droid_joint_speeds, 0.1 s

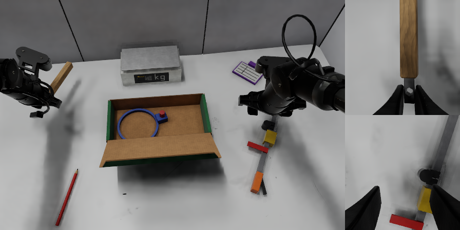R joints 7 101 -65 -10 41 25, 377 -273 100, 32 -7 -94, -19 -98 1, 49. L joints 2 116 -81 4 38 20, 479 284 81, 38 1 -92, -40 -90 -18, 11. Camera 12 -8 677, 54 -6 -84, -10 -99 0

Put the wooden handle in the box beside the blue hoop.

[0.00, 0.00, 0.00, 0.00, 0.00, 0.00, 0.51, 0.14, -0.05, -0.05, -0.86, 0.36, 2.16, 1.00]
